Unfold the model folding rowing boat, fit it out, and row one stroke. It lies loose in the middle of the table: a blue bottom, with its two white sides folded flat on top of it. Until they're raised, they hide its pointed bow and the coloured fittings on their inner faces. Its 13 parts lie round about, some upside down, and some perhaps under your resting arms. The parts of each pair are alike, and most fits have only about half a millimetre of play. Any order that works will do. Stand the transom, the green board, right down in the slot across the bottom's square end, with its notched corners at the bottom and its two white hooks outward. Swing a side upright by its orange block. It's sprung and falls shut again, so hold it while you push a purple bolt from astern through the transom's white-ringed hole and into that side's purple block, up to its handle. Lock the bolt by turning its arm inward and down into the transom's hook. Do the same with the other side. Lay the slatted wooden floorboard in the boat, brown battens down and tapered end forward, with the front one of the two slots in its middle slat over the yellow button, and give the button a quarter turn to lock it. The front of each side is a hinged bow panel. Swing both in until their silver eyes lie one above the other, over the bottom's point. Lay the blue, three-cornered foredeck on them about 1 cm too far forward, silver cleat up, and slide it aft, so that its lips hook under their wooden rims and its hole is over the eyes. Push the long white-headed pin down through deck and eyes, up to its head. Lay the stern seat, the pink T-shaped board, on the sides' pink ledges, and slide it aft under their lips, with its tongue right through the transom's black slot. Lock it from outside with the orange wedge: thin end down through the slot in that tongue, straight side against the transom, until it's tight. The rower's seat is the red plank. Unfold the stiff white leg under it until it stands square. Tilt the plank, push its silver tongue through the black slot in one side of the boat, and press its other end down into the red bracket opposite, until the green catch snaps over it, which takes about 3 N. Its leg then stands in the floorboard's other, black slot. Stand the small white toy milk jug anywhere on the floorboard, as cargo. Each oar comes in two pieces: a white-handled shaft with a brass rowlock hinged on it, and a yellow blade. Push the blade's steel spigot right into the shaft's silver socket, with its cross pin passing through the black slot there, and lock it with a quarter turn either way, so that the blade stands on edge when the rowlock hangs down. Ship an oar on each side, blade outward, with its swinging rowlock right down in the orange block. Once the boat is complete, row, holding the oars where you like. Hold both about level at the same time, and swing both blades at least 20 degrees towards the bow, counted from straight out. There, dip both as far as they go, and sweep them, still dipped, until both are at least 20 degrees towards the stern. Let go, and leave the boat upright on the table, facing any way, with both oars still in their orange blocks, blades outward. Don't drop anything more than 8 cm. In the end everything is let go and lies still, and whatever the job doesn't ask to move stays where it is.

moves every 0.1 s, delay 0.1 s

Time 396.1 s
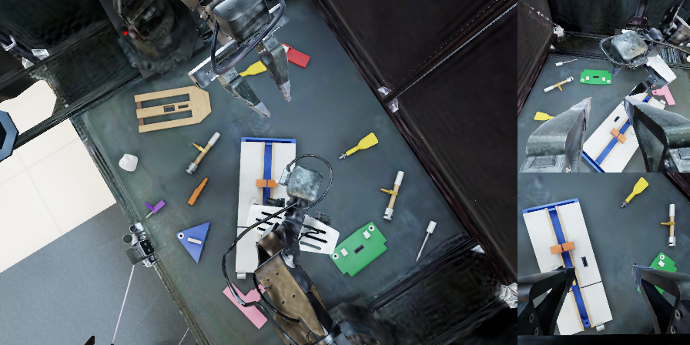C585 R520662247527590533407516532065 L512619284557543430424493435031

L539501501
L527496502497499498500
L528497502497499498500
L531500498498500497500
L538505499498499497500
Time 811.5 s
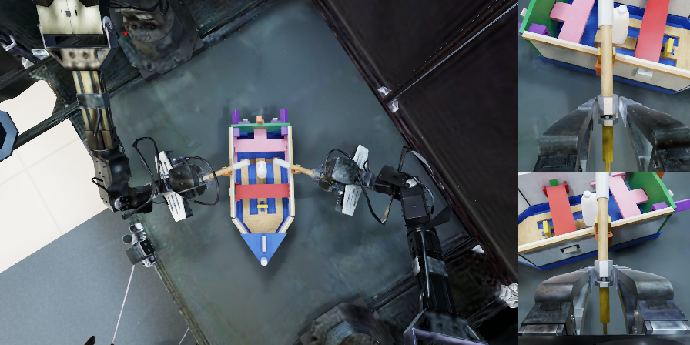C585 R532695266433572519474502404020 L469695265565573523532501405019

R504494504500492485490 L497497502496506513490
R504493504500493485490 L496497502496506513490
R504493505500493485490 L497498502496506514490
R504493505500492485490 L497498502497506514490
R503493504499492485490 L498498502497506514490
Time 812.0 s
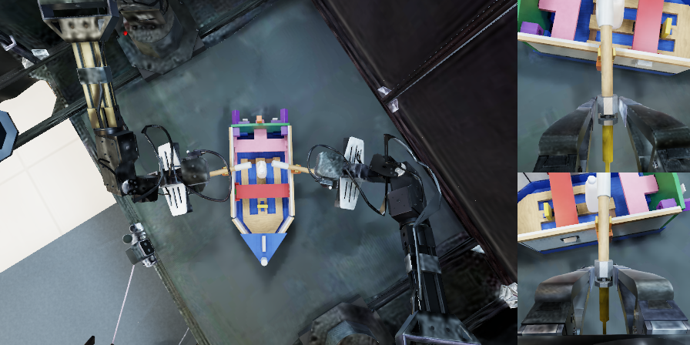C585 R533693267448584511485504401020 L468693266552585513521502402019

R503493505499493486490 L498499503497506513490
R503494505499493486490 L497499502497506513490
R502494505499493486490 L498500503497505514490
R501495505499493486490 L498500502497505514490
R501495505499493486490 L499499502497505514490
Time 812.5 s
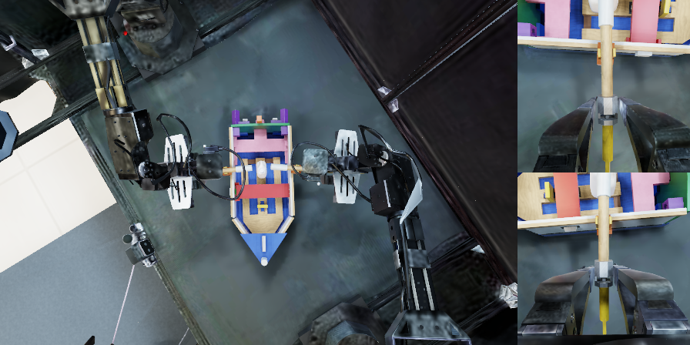C585 R534691268465593505496503400020 L468691267535593505511502401019

R501497505499494488490 L499500502497504512490
R501496504499495491490 L498500501497503510490
R500498502499499494490 L499503499498499506490
R501499500500504496490 L499503498499494504490
R500500498500510496490 L500503495500489504490
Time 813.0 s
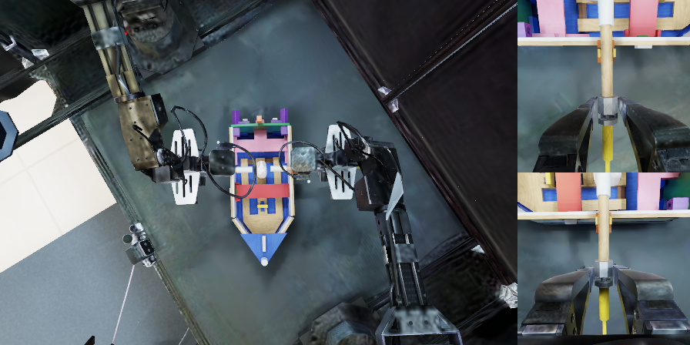C585 R534690268476597501500501400020 L468689268525597501507499400019

R500499495500514496490 L501503492500484505490
R499498494500516496490 L501504491500482505490
R500498494501517496490 L502505491500482505490
R499497493501517497490 L502504491500482505490
R499497494501517496490 L502505491500481505490
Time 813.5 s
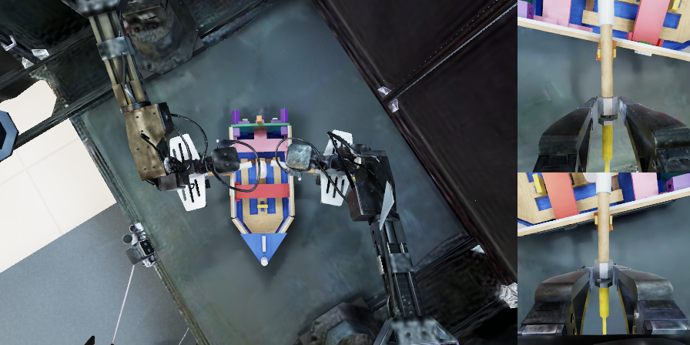C585 R533691265482598504475500403020 L468689265519598505531499405019

R498497495501516496490 L503504491499481505490
R498497495501516496490 L503505491500482505490
R499497496502513497490 L503504493500485504490
R499498497501510498490 L502504494500489504490
R500498499501505499490 L501503495500493503490
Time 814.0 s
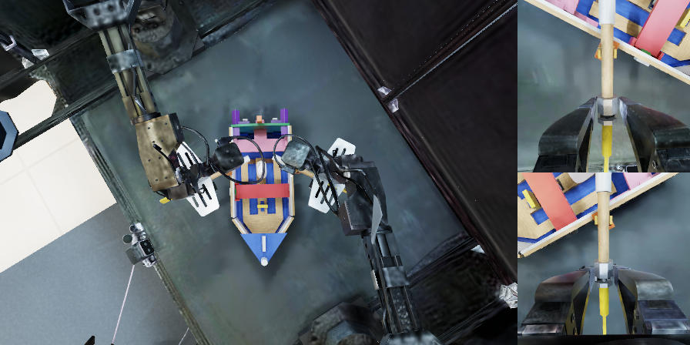C585 R533691263488599507454501411020 L468689262513599508552500414019

R500498500 L501503497500496502490
R500497501 L500504498
R500497501 L500504498
R500497501 L500503497
R500497501 L500503498
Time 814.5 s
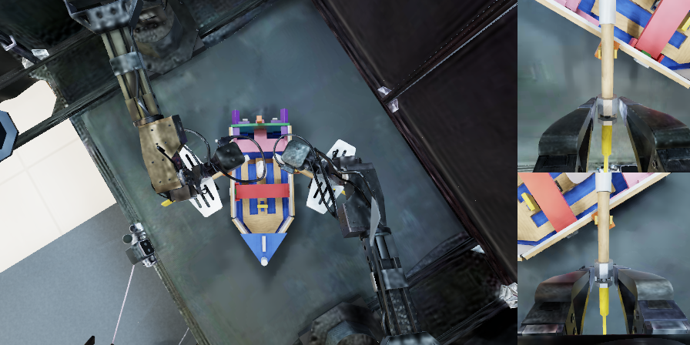C585 R533691263489599507453501412020 L468690262511599509554501416019

R500498501 L501502499
R500498501
R500498502
R501498502
R500498501
R500498501
R501498501
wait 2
R500501501501500501490 L500501499500500498490
R499504501502500503490 L500504499501501497490
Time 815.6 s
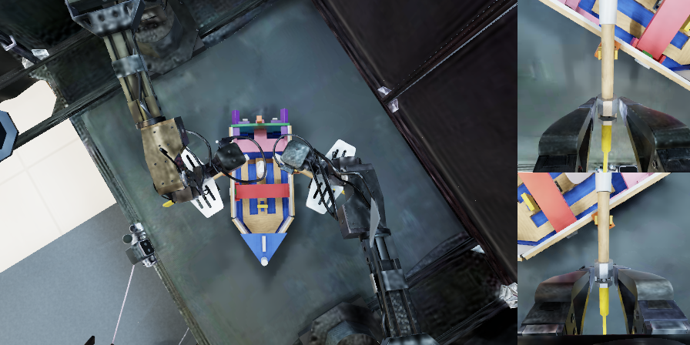C585 R532691263489599508453502412020 L469690262511599509555501417019

R499508502503500505490 L500507500503501495490
R498511502503500506490 L500511501504502494490
R497513502503500507490 L500511501504502493490
R497514502504501507490 L500512502505502493490
R498515503504501507490 L500513502505502493490
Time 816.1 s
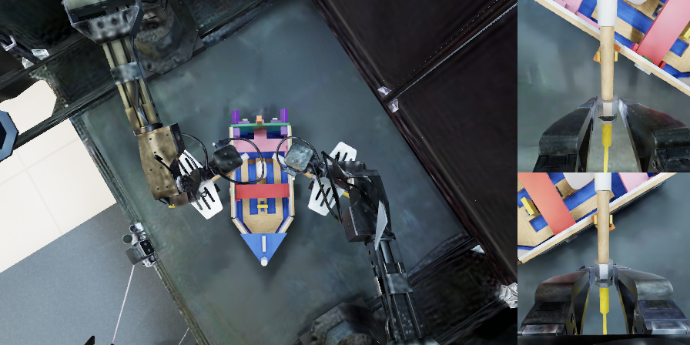C585 R532693263481597513453503412020 L470694262518597513556500417019

R498514502503501507490 L500513503505502493490
R498511502502501506490 L499511502504502494490
R498509501501500505490 L498509502503503496490
R499508501 L497508502502503498490
R499507501 L498506501502503499490
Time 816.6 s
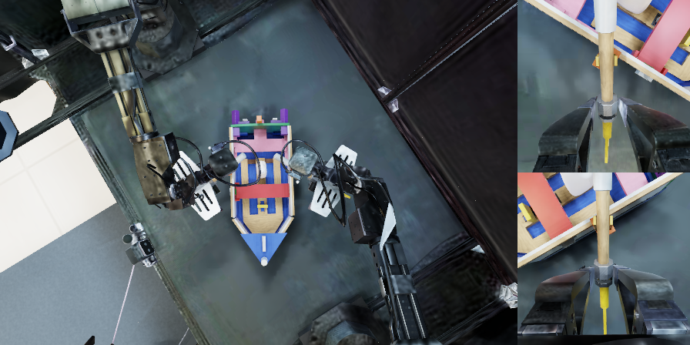C585 R531696264474595517453503412020 L470696262525595517556500417019

R500506502499497500490 L497507503502506500490
R501506503499494499490 L496507503501509500490
R502506505498490498490 L495506505500513501490
R501506506498486498490 L495506506500516502490
R501506506498485497490 L495506507500517502490
